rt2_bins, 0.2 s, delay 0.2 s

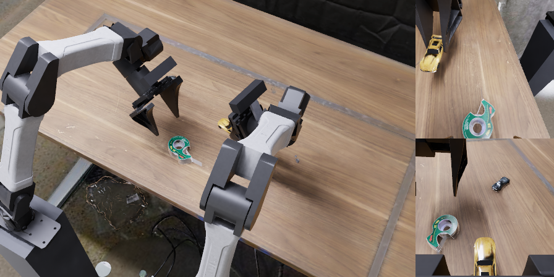R 417 -115 95, 21 82 -53, 97 -23 2, 25. L 360 58 97, -17 -79 -58, -98 17 6, 73. Camera -227 -387 1080, 50 27 -82, 48 -88 0

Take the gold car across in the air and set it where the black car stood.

0 140 109 125 129 128 99 255 125 123 117 128 130 128 2
